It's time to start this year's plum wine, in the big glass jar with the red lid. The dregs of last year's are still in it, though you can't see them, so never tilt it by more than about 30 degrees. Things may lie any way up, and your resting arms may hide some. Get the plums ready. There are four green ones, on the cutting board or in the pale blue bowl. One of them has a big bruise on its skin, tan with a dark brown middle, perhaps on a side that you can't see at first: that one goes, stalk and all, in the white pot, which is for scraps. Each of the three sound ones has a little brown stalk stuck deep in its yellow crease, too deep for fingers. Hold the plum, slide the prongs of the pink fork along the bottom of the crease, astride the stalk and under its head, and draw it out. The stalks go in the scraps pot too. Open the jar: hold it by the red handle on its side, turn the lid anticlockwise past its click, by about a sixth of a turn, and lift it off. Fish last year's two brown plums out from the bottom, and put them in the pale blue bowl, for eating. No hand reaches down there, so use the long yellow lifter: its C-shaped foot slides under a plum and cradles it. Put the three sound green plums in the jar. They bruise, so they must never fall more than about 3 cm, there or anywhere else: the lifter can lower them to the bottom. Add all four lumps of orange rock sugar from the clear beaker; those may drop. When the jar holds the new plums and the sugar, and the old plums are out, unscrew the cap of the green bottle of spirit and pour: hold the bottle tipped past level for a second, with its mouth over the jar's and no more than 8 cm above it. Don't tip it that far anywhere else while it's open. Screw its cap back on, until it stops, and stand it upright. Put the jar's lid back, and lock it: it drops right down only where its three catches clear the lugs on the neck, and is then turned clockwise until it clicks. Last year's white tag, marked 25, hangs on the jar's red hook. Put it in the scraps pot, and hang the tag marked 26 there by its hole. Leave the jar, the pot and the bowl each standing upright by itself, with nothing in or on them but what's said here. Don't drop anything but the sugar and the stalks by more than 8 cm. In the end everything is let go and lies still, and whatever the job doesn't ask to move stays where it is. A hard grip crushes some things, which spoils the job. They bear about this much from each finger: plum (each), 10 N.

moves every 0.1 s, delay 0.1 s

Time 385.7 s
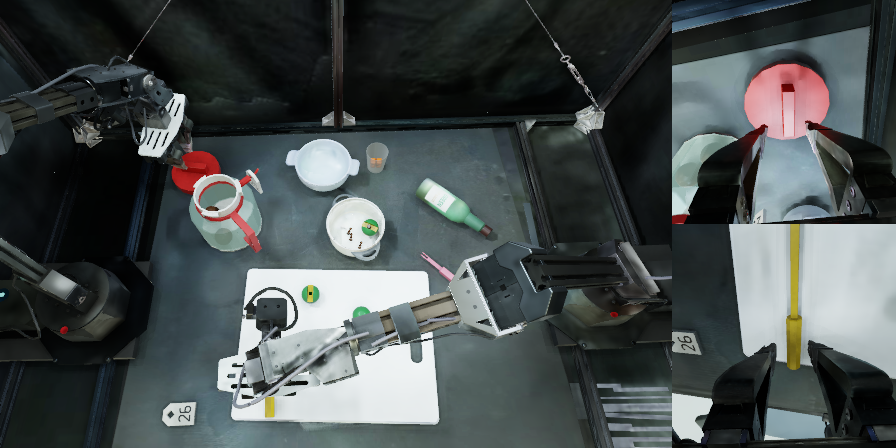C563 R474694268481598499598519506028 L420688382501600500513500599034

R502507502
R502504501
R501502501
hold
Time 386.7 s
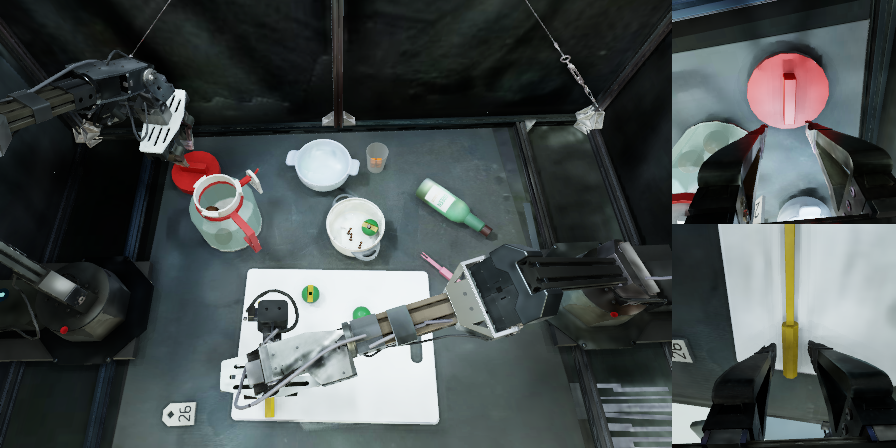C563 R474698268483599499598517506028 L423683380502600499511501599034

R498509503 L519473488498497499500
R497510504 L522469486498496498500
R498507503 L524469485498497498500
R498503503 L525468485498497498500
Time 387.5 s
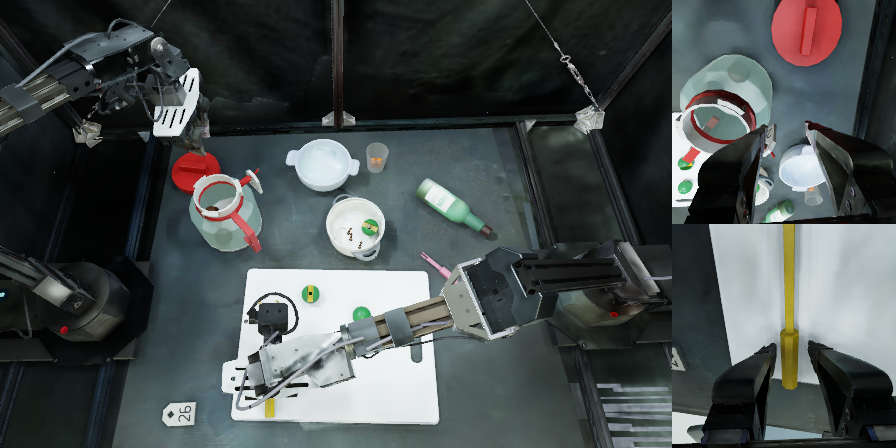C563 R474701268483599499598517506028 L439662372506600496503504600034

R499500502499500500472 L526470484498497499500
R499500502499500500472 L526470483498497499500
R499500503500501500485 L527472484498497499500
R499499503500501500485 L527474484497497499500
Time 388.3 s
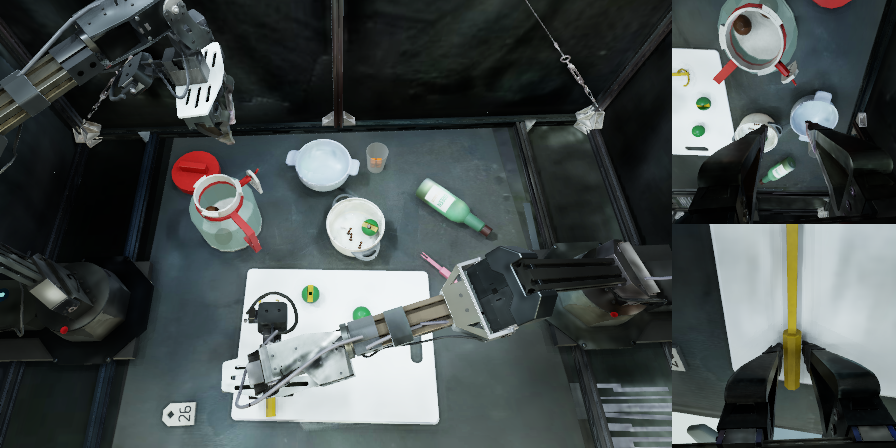C563 R474701268483599499598517506017 L458641362511599493494507600034

L529481483496496499500
R502488501 L525489485496496500500
R507477501500499500490 L522497487496496500500
R514468505503495499490 L515510491498498500500
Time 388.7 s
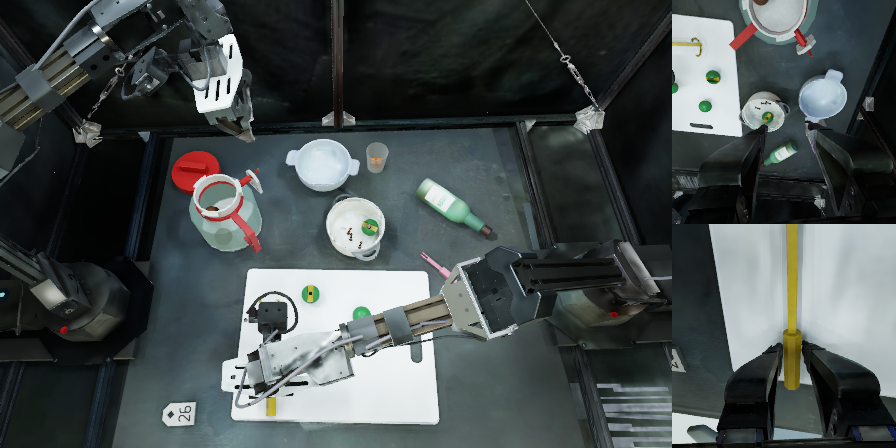C563 R474701269484599499599516506017 L467634357514599491489510599034

R517459507505492500490 L510519494
R521464510508486499490 L505519496
R524471514510482498490 L501513497
R525477516511480497490 L499508498
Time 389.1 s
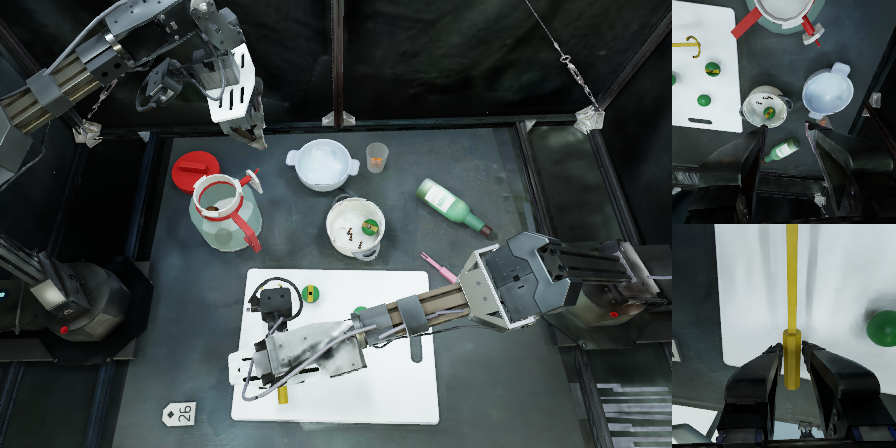C563 R480692274486599505598512518017 L471637356515598492488510599034

R524479516511480497490 L499507498
R523481517511480496490 L499507498
R522481517511480496490 L499507498498499502500
R522481517511480496490 L499505498
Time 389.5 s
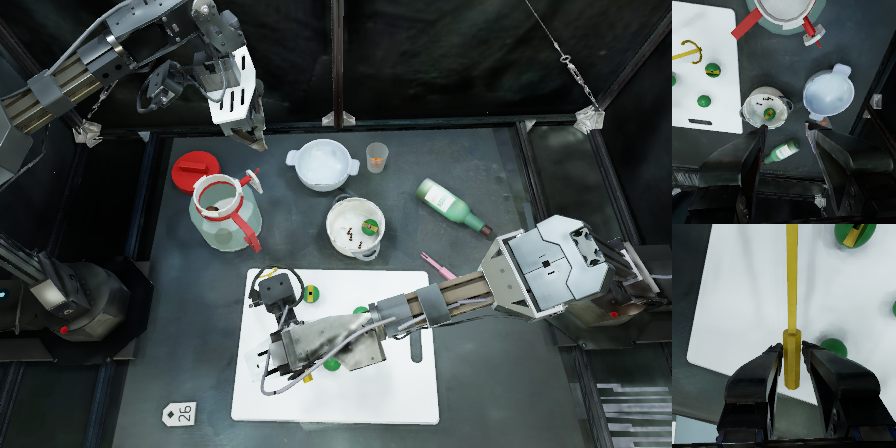C563 R488688282490598515591503542017 L471637355515598491488511599034

R521481518511480496490 L500504499
R520481518511480495490 L500503499
R520483518510480494490
R520482518510480494490
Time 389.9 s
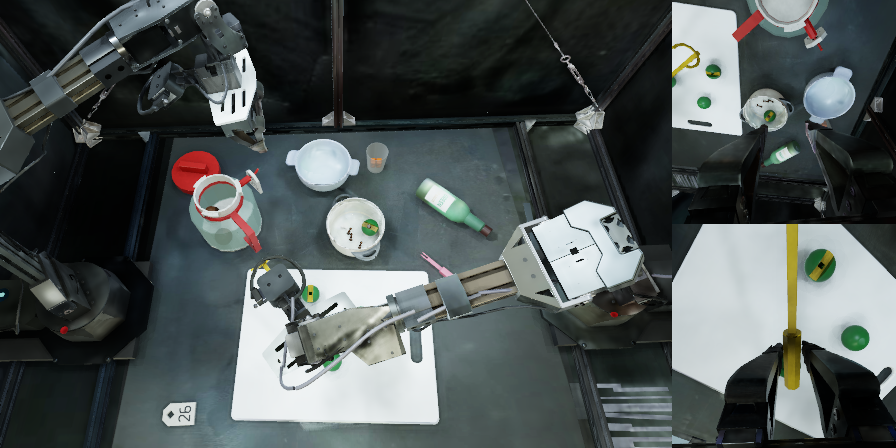C563 R495684291491596526578490562017 L470638355514599491487511599034

R519483518511480494490
R517483519511480494490
R517484520511481493490
R516483519510481492490
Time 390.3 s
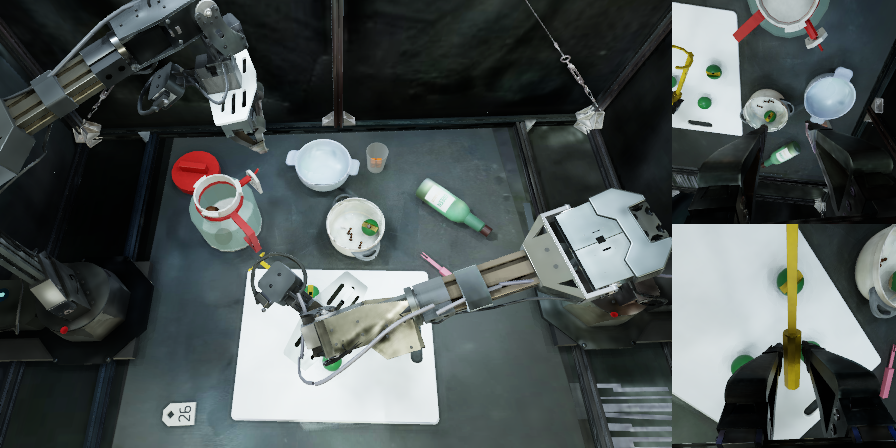C563 R500680299492593536560475577017 L470638355514599490487512598034

R515483519510481492490
R514484520511482492490
R514485521511482491490
R513486520511482490490
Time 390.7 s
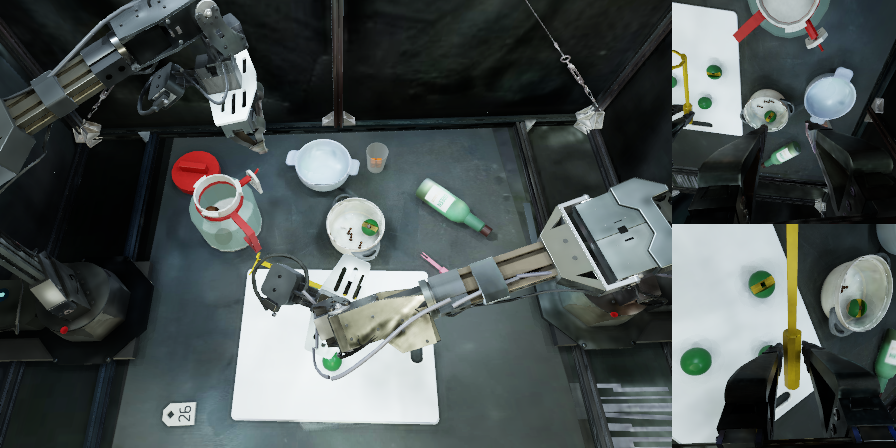C563 R505675307492588546537460584017 L470638355514599490487512598034

R512485521510482490490
R510485521510483490490
R509486520511483490490
R508486520511483489490
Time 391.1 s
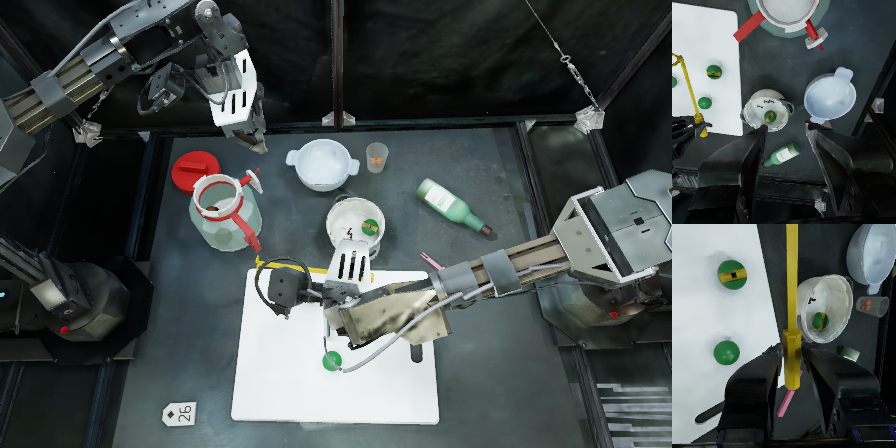C563 R507671315492583555512446583016 L470638355514599490487512598034

R507486520511484488490
R506487519511484488490
R505487519511484488490
R504488519510485487490
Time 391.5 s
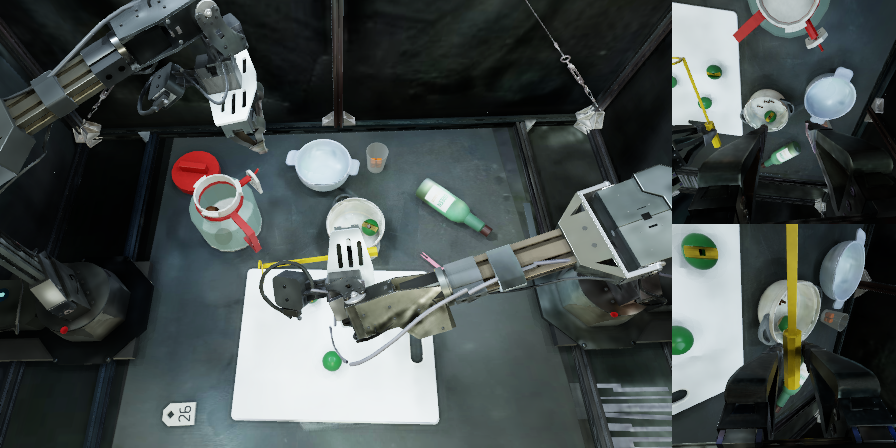C563 R508667323492576564487436575016 L470638355514599490487512598034

R502488518511485487490
R501488518511486486490
R500488518511486486490
R498490517511486485490
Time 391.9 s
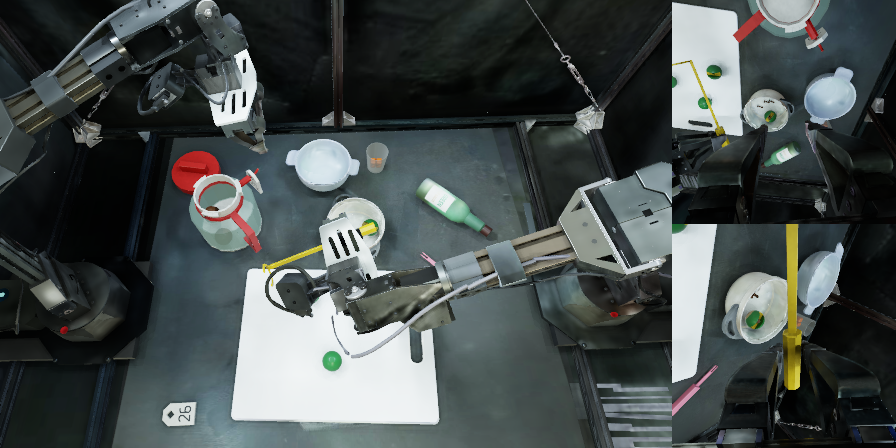C563 R507663330492569572463431562016 L470638355514599490487512598034

R497492517511486485490
R496493516511487484490
R494496516511488483490
R492497516511488482490
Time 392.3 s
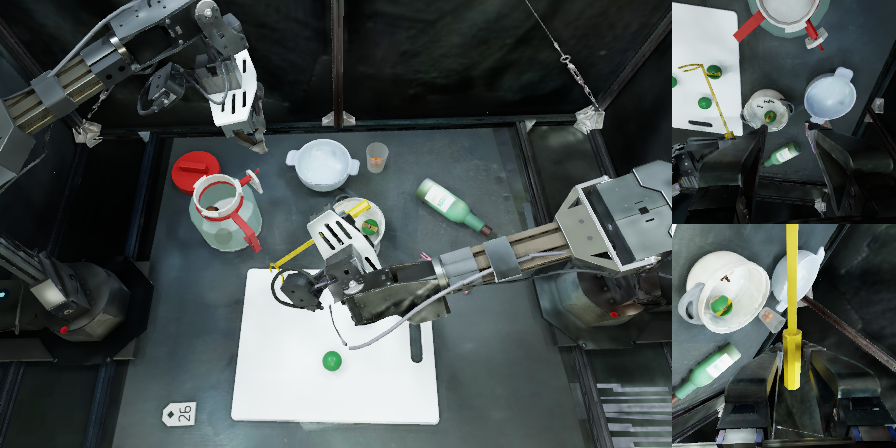C563 R505659336491561579441433545016 L470638355514599490487512598034

R489495515511488483490
R487493515511489484490
R486493513511489484490
R484493513511490483490
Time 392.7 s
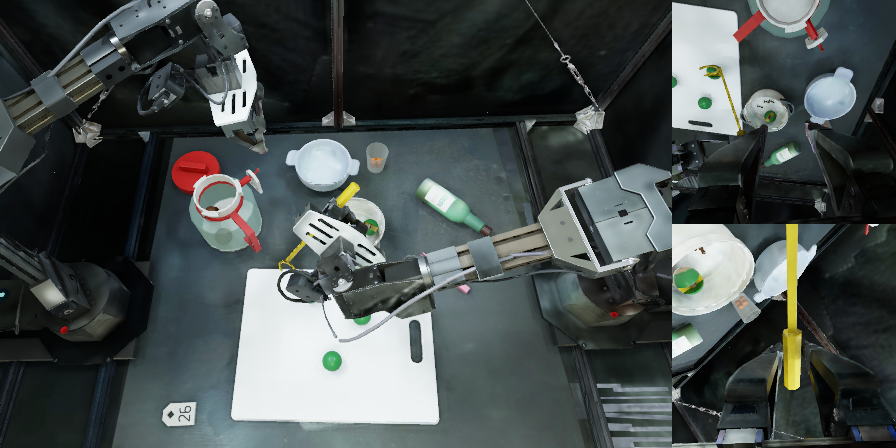C563 R501657342492552585422443527016 L470638355514599490487512598034

R483494513511490483490
R482494512512490483490
R481494512512491483490
R479494511512491482490
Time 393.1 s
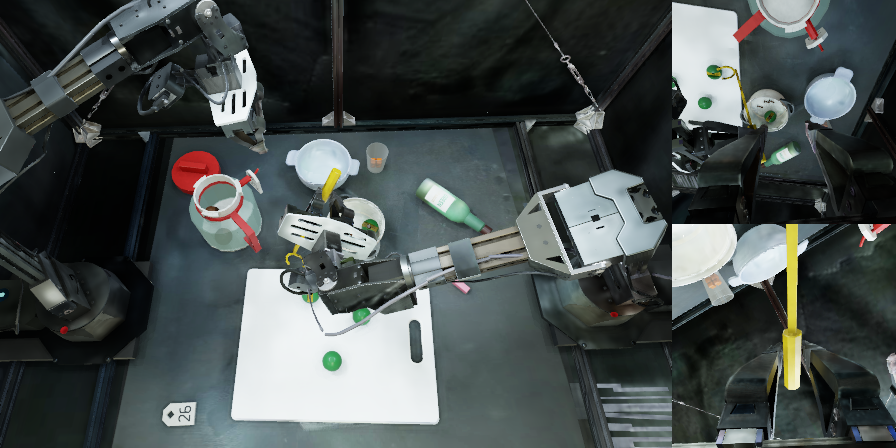C563 R495655347491542590409459510016 L470638355514599490487512598034

R478495511512492482490
R476495511512492482490
R475495510512493482490
R474495509512494483490
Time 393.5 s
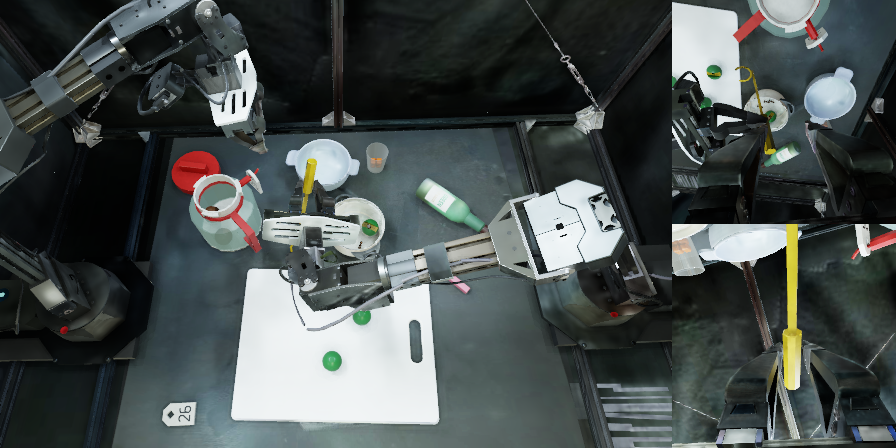C563 R487654351490531595402481496016 L470638355514599490487512598034

R476496507511495486490
R481495505509496489490
R484496503507497492490
R486496502506497494490
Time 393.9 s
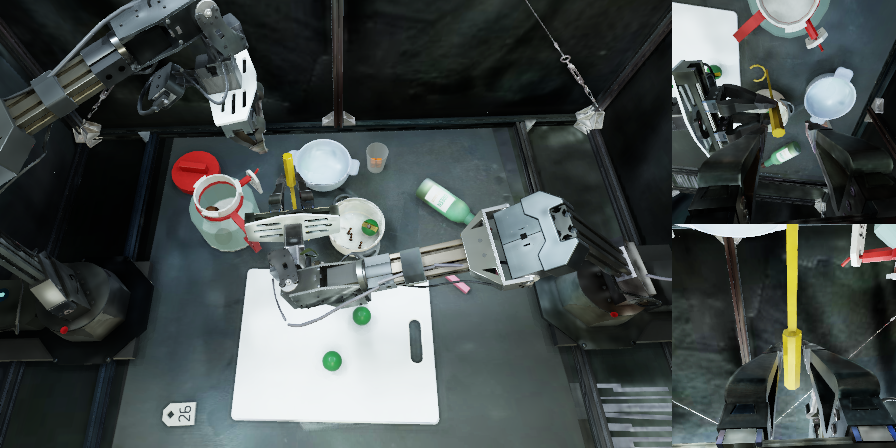C563 R479654354490522597401499490016 L470638355514599490487512598034

R488496501505498495490
R489495500505498496490
R490496500504498496490
R490495500504498496490
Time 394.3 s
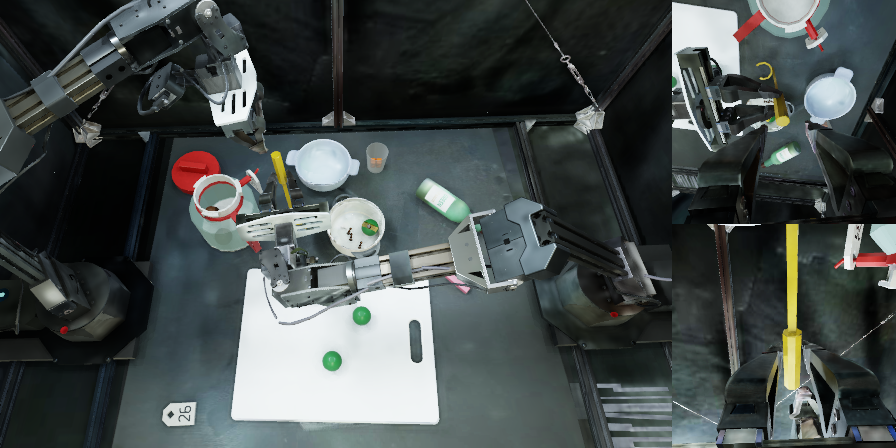C563 R475655355489517598401506488016 L470638355514599490487512598034

R490495500504498496490
R493496499503499497490
R496496498
R497495497
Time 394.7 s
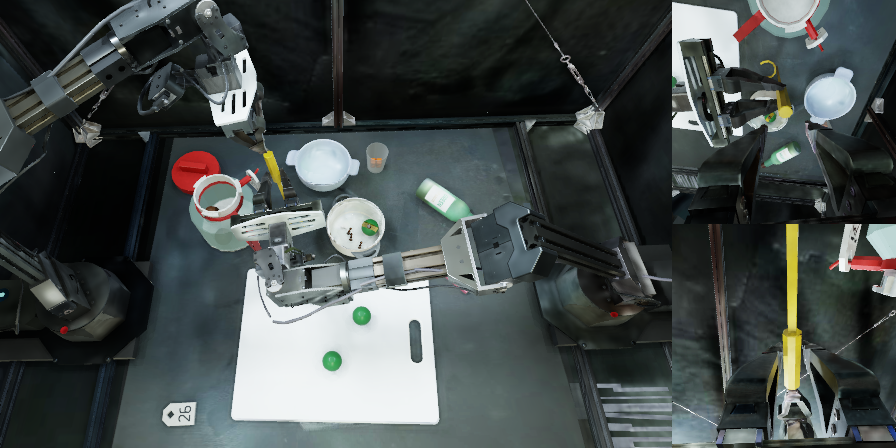C563 R473655356489515598401510487016 L470638355514599490487512598034

R498495497
R498495497
R499496497
R499498497
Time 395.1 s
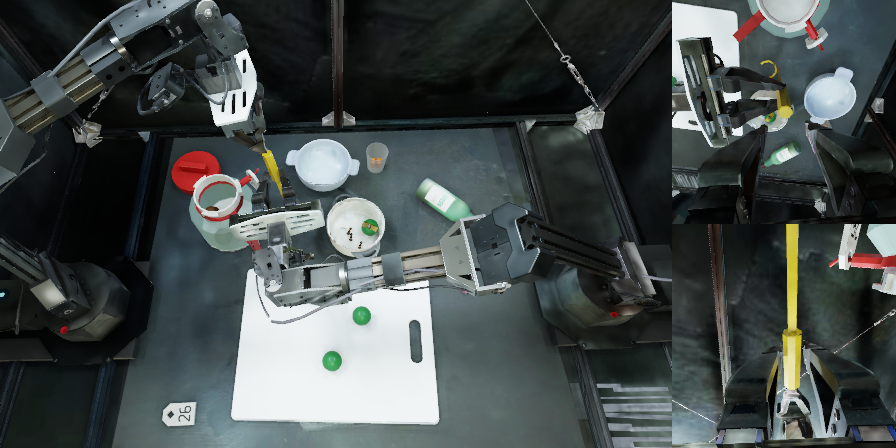C563 R473654356489514598401511487016 L470638355514599490487512598034

R500498498
R499498498
hold
hold
hold
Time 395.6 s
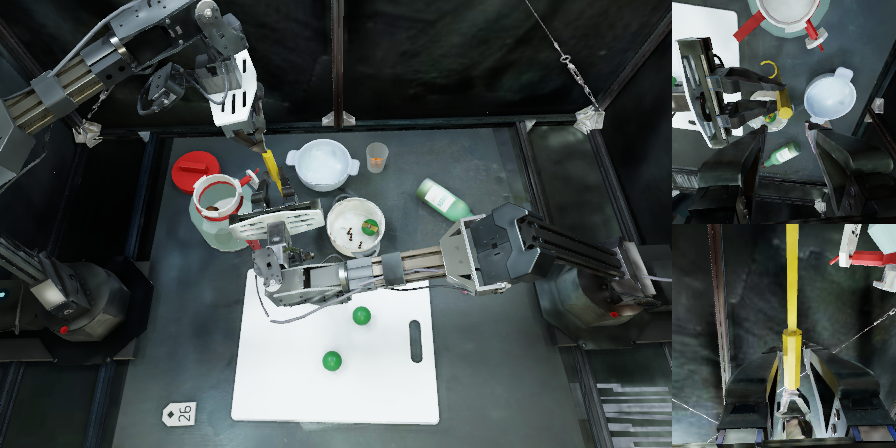C563 R473654356489514598401511487016 L470638355514599490487512598034

hold
L501506499499496500500
L502511499498491500500
L501514499498490501500
L501515498498490501500
L501515497499494500500
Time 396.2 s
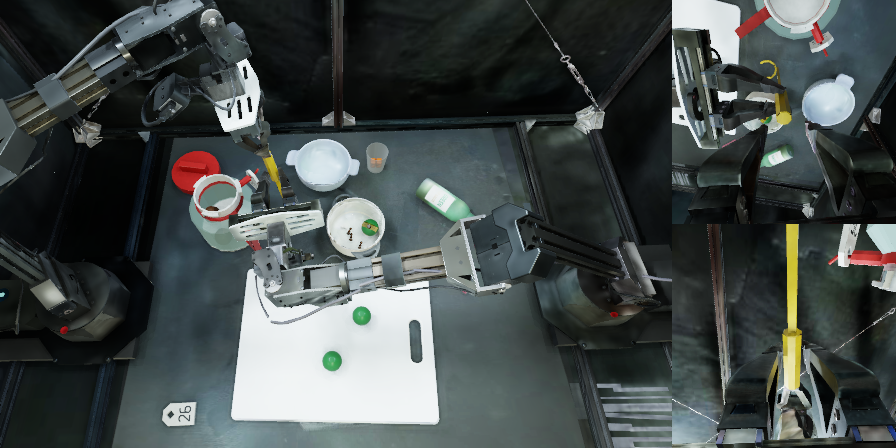C563 R472654356489514598401511487016 L471642355514598490477514596034

L502516496
L502516496
L502515496
L501509497
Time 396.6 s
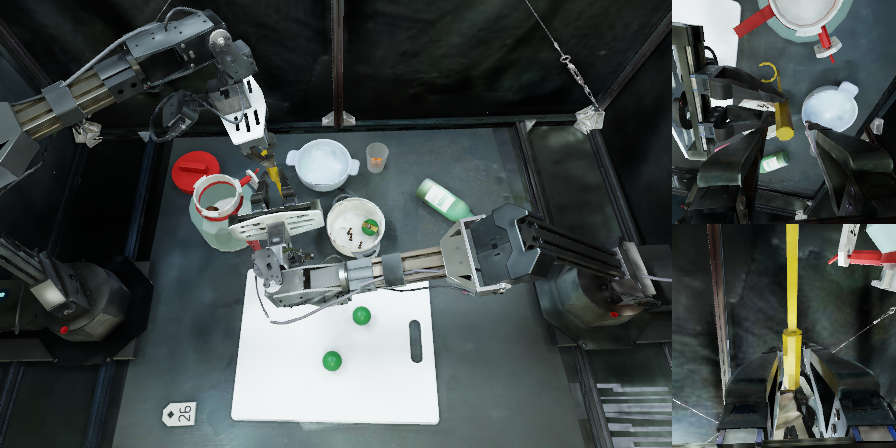C563 R472654356489514598401511487016 L472649354514598489473514595034

L500503498
hold
hold
L499498499500500500466
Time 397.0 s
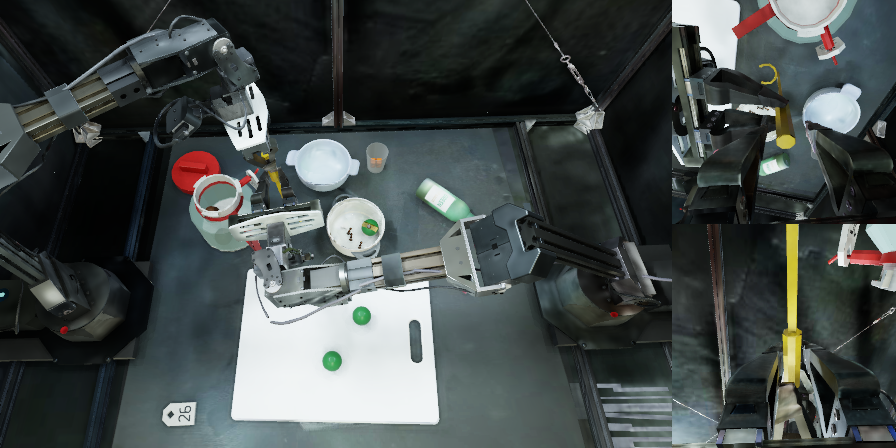C563 R472654356488514598401511487016 L472651354514598489473514595034

L500498499500500500466
L500498499500500500480
L499498500501500500486
L500498500501500499486
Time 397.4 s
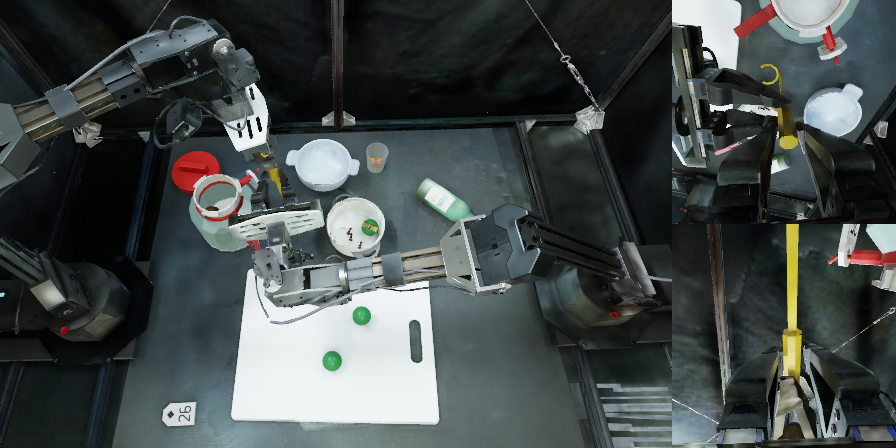C563 R472654356488514598401511487016 L472651353514598489473515595015

L499498501500500500486
R501501500500500500525
R501501500500500500525
R501501501500500500519
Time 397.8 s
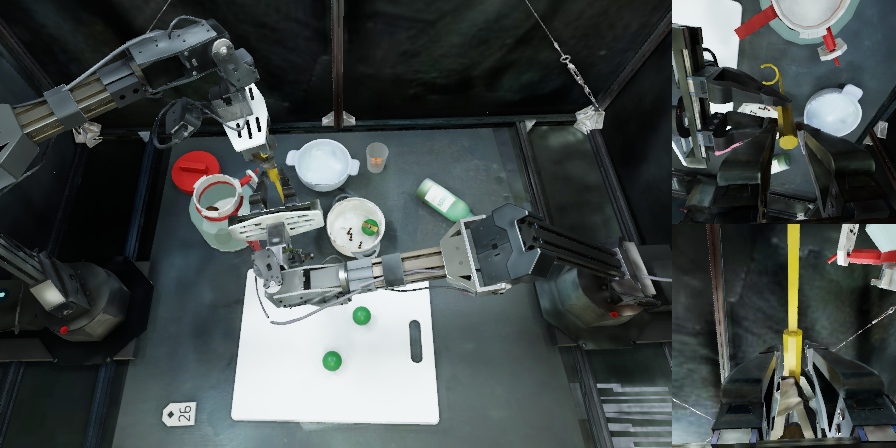C563 R472654356488514598401511487029 L472650353514598489473515595015

hold
hold
hold
hold
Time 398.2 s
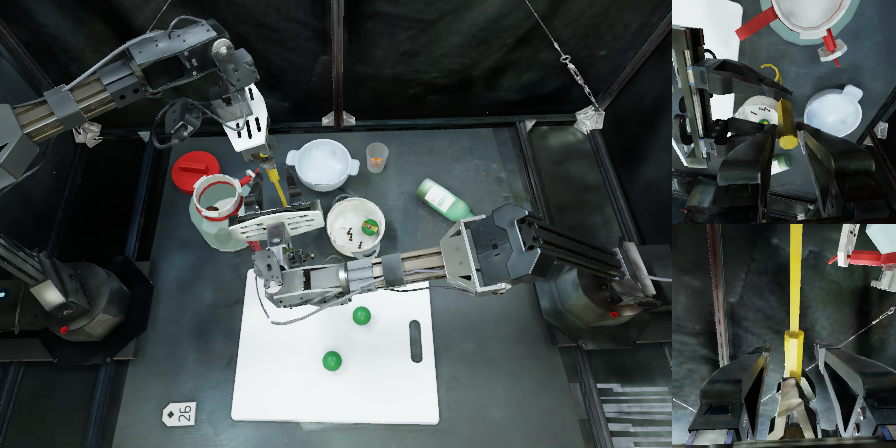C563 R472654356488514598402511487039 L472650353514598489473515595015

R502498486
R503495471
R502495470
R502496473497501505500 L505488506501504500490
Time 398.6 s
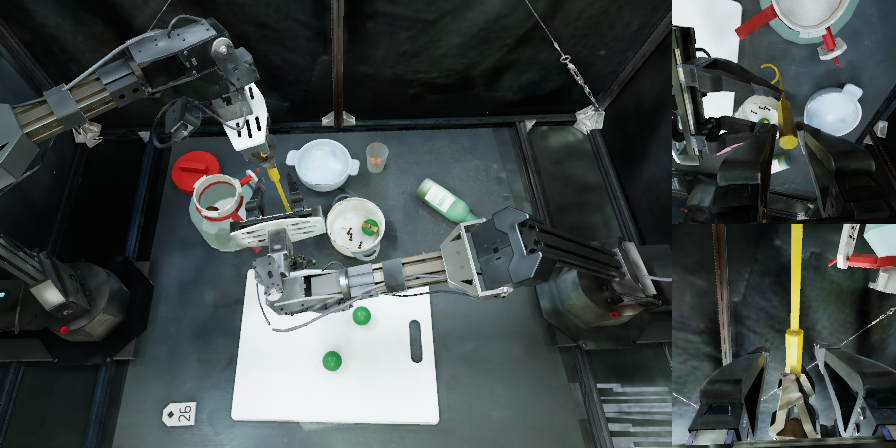C563 R473654351489513598402512487039 L472650353514598489473514595015

R504498480493504509500 L511475513502508501490
R503498487493505509500 L511477513502508502490
R502500493492505509500 L506476513502509503490
R501504497492506509500 L502472513502510503490
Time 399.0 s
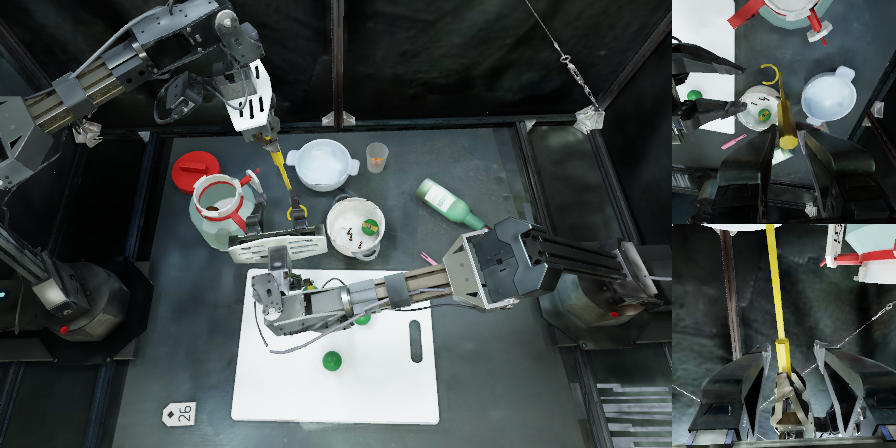C563 R475654345491519598401503491039 L475641357513599491482512598015

R500508498491506510500 L500467514503511503490
R500511500490506511500 L492467512503512503490
R501512502489507511500 L485468509503513503490
R501511502491506509500 L483473507503512503490
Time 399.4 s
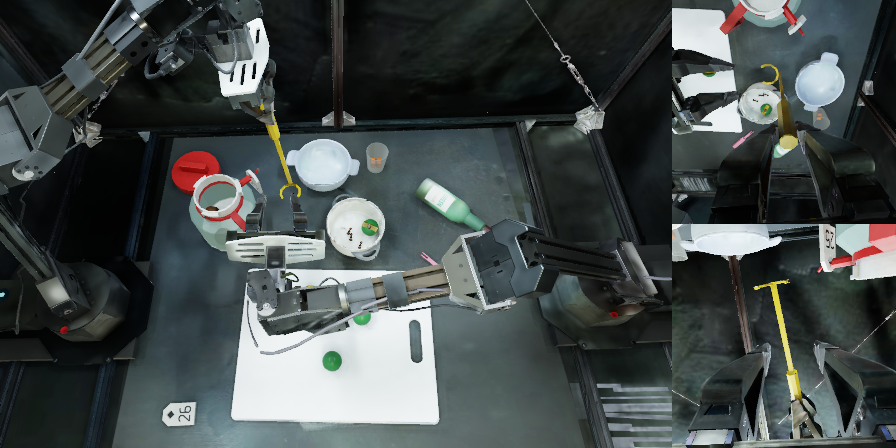C563 R476655344495530595401490497039 L474629361510599493497508600015

R501511505491507510500 L477479503503512503490
R501512505490507510500 L471483499503513504490
R501511505490507509500 L471485498503511503490
R501512504490507509500 L466489493503510502490
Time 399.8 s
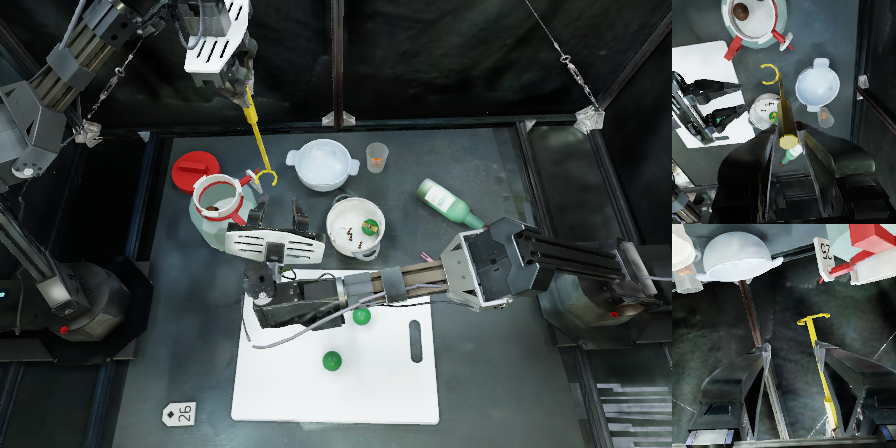C563 R477657344498540592402479507039 L466621362506600495514504599015

R501511503490507510500 L461497490503510503490
R501511504491507510500 L460501489503511503490
R501511504489507512500 L461507487503510503490
R501511504487508514500 L462513486503510503490
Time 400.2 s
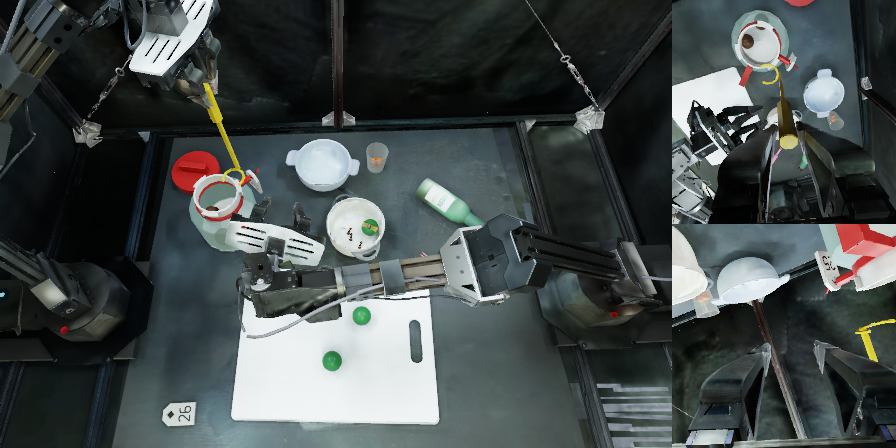C563 R478661345500550586406470517039 L453618358504600499528500596015

R501505504491506510500 L475513491501506503490
R501503505490506511500 L488510496500502502490
R502506504488508513500 L496508500
R502507504486509515500 L498507500
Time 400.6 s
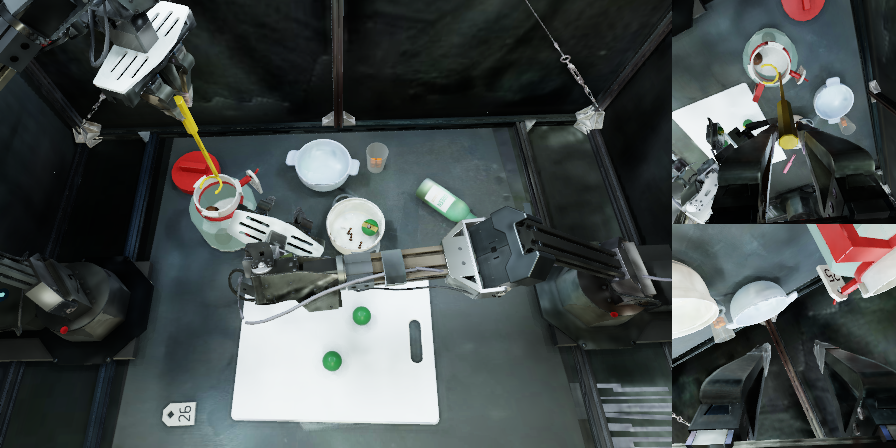C563 R478665345499561579413461529039 L446619355503600501534498594015

R502507504486509515500 L498506501
R502507504485509516500 L498506501
R502507503485509516500 L499505501
R502507504485510516500 L500503500
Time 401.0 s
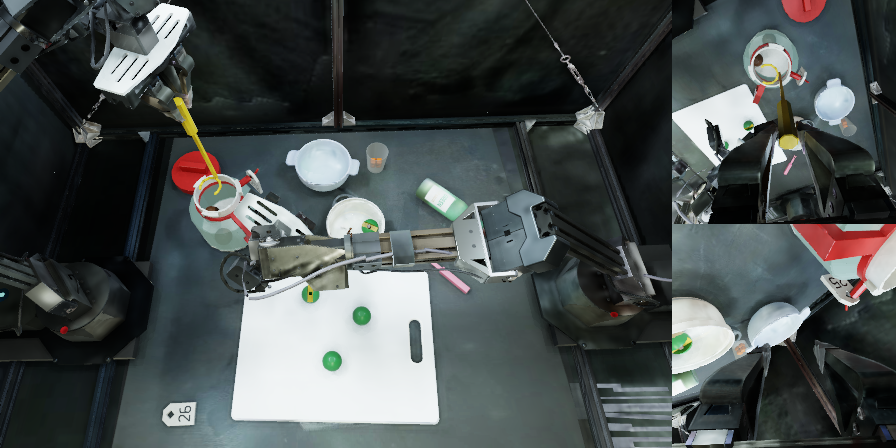C563 R480669346495573568425453546039 L445620355503600500534499594015

R502508503485510516500
R502508503485509516500
R502508503485509516500
R501508503485510516500
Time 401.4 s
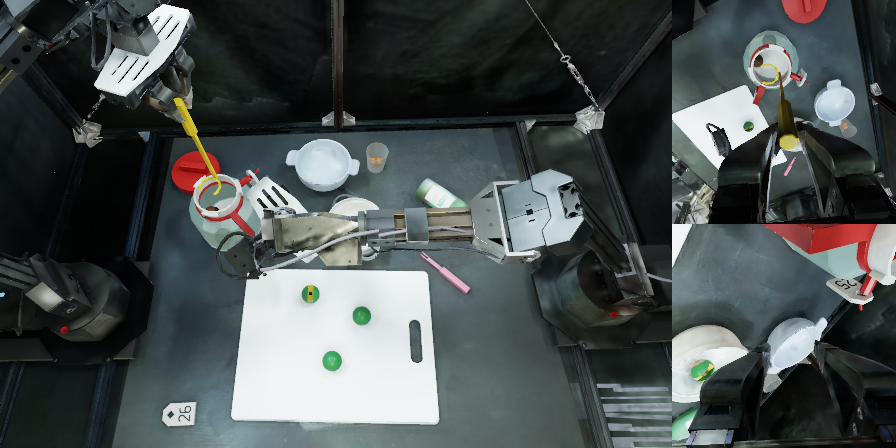C563 R481672347488583555440450562039 L445620355502600500534499594015

R501508502485510516500
R501509502485509516500
R500508502485509516500
R500509502485510516500
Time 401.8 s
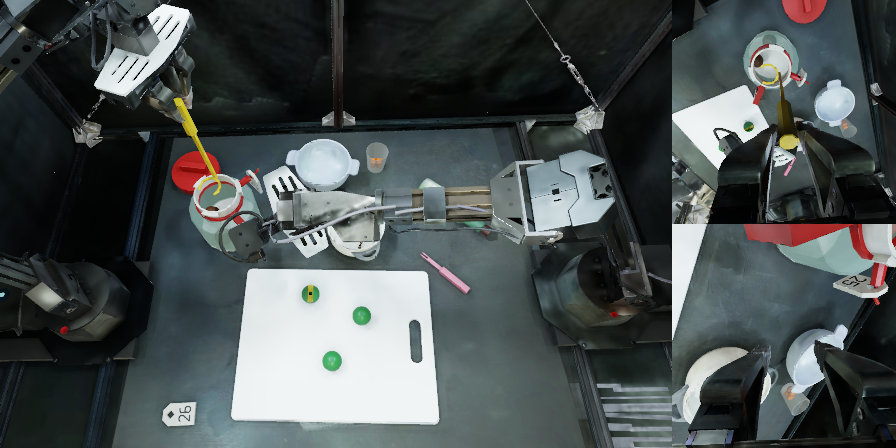C563 R482676348478588542456453577039 L445620355502600500534499594015

R500509502485510516500
R501508502485510517500
R500508501484510517500
R500508501484510517500
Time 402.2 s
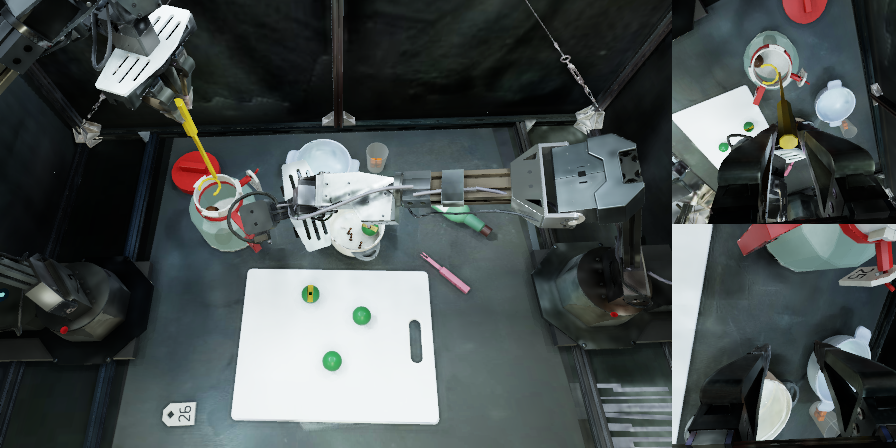C563 R483680348466589529473461588039 L445621355502600500534499594015

R500509502484510516500
R500509502484510516500
R500508502484511516500
R500508502485510516500
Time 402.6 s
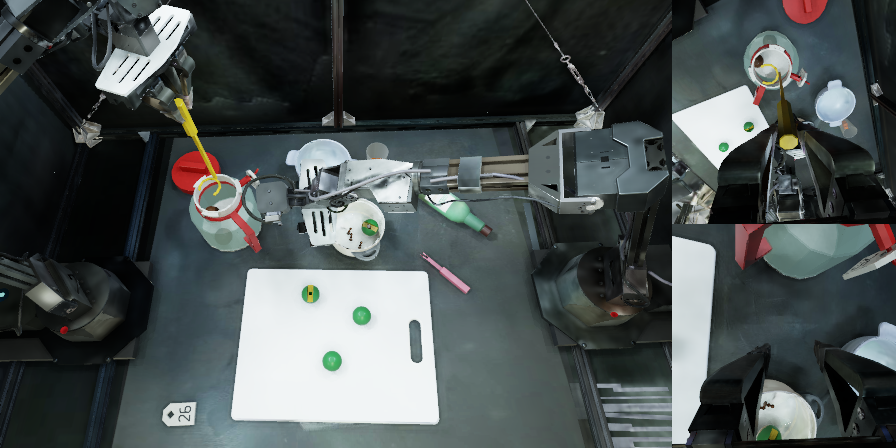C563 R484684348453587517489475596039 L445621355502600500534499594015

R500508502486510515500
R499506502489507511500
R500505504490508511500
R500506504490508512500
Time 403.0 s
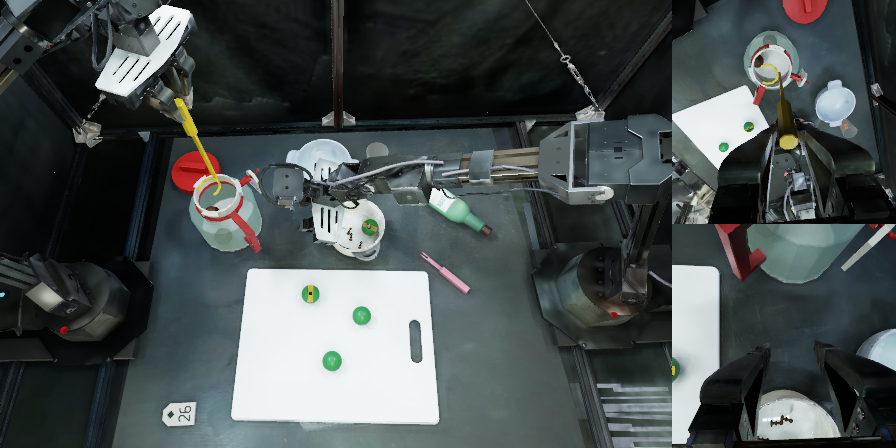C563 R484687348442581509501489599039 L445621355502600500534499594015

R500505506491508511500
R499503506494507507500
R499502504496505503500
R499501502498502501500
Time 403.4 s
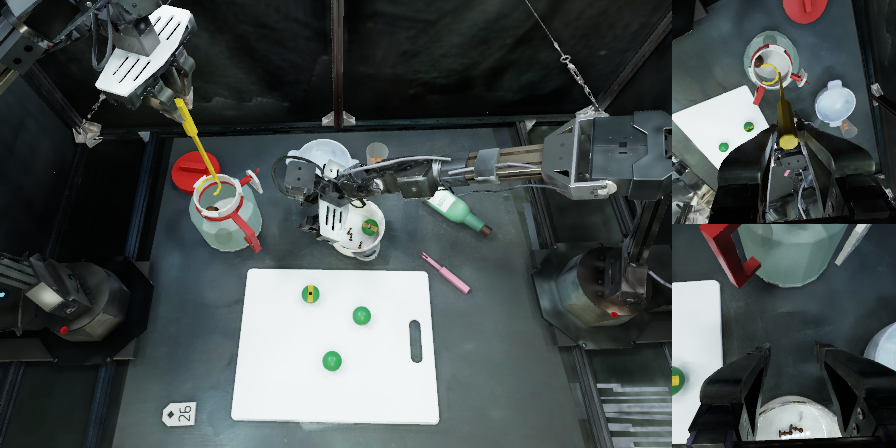C563 R484688348435576507508498600039 L445621355502600500534499594015

R499501502
R499501502
R499501503
R499501502
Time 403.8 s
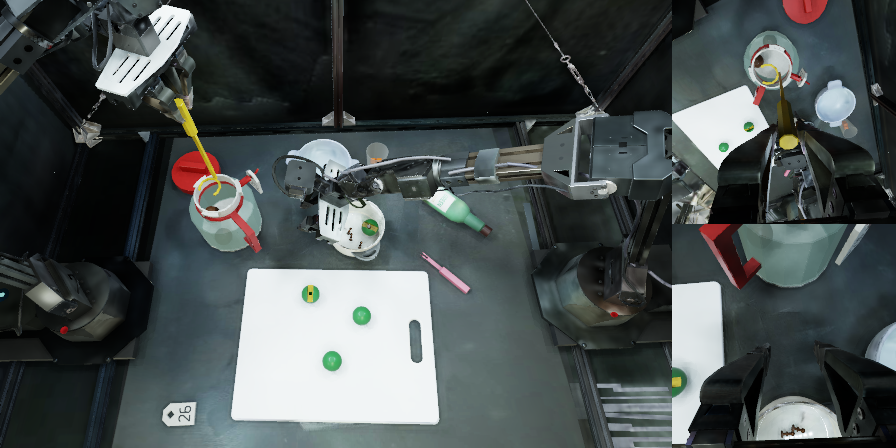C563 R484688348435575506508499600039 L445621355502600500534499594015

R499501502
R500501502
hold
hold
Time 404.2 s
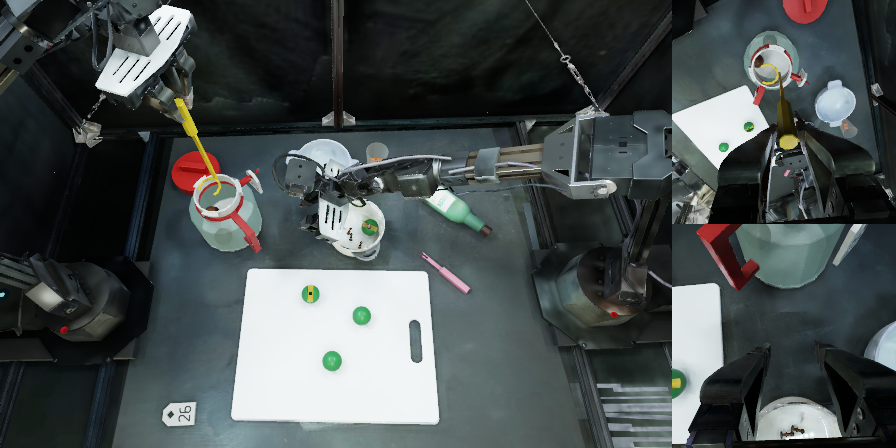C563 R484688349434575507509499600039 L445621355502600500534499594015

hold
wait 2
L500514501
L500526500500499500490
L499534501
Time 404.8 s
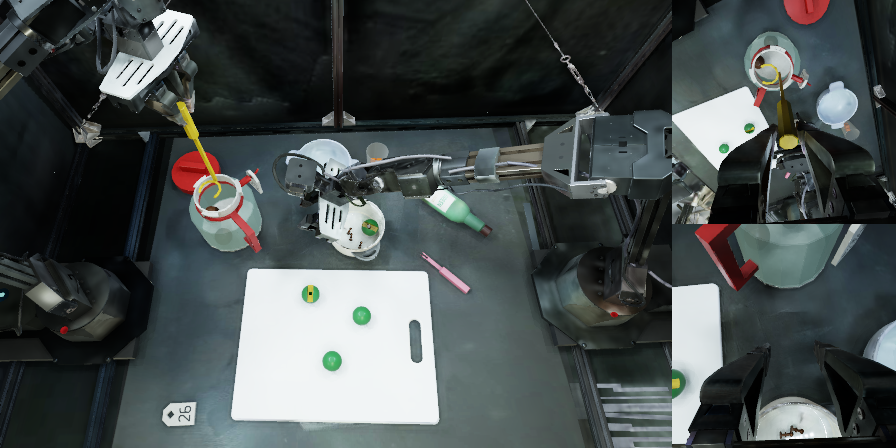C563 R484688349434575507509499600039 L445624355501600499534500594016

L499536500
L499537500
L500538499
L501536499
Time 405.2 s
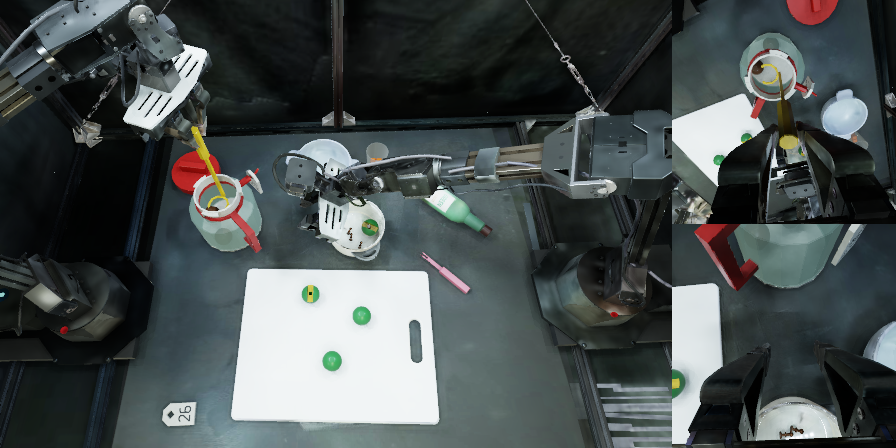C563 R484688349434575507509499600039 L446638355501600499534501594016

L503531499
L502523498
L501518499
L500515500
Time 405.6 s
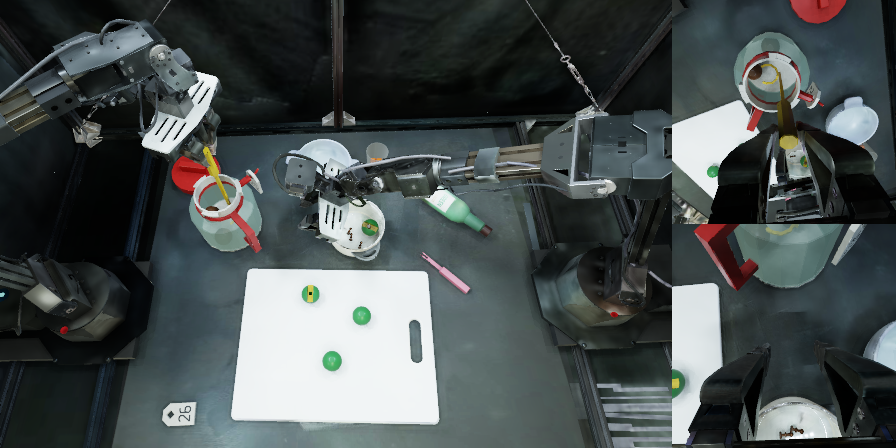C563 R484688349434575507509499600039 L446649355501600499533501594016

L500512501
L500507501
L499506500
L500506500
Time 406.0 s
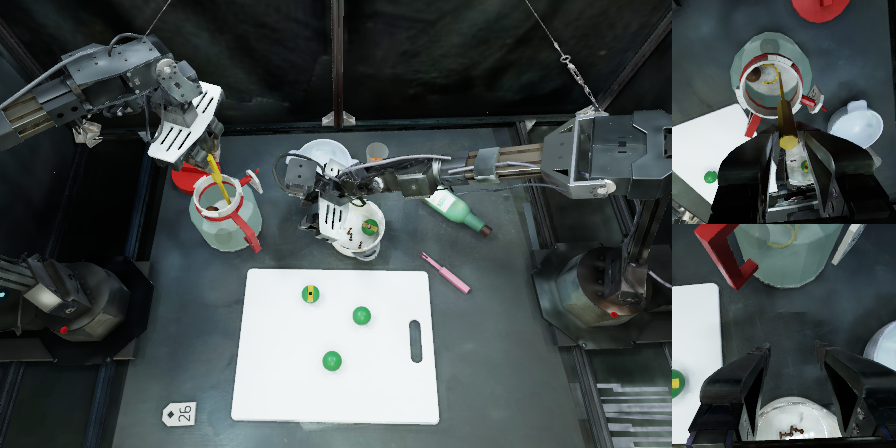C563 R484688349434575507509499600039 L447654355501600499533500594016

L500507501
L500507501
L499508501
L500507501
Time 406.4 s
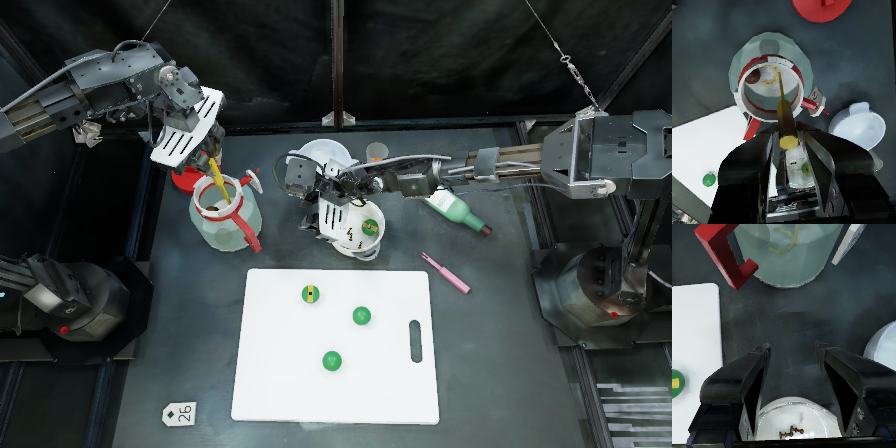C563 R484688349434575507509499600039 L447656355502600500533500594016

L500504501
L500502501
hold
hold
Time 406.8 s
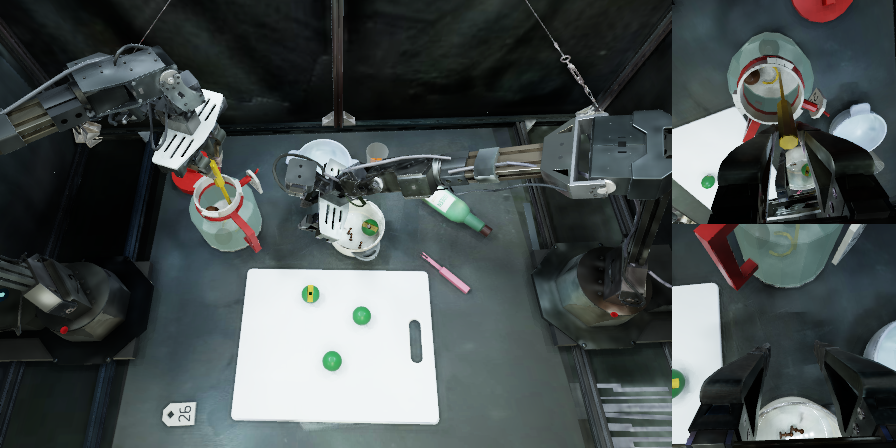C563 R484688349434575507509499600039 L447657355502600500533499594016

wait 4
L500503499
L500507498
L499505498
L500502499
L498500496
